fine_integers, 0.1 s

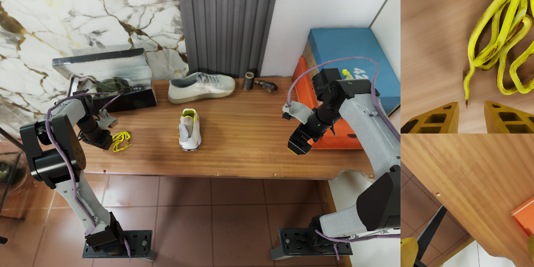R 280 -275 176, 9 13 -99, 76 -65 -1, 94. L 342 414 27, -3 -1 -100, -36 -93 2, 22. Camera -96 27 844, 51 2 -86, -1 -100 -3
27959,-27468,17620,-27698,-12823,-2159,9352,34242,41365,2683,30747,-5742,-477,2190

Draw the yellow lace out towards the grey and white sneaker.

27946,-27455,17605,-27691,-12823,-2153,9392,34747,41432,1486,30877,-5534,-283,2150
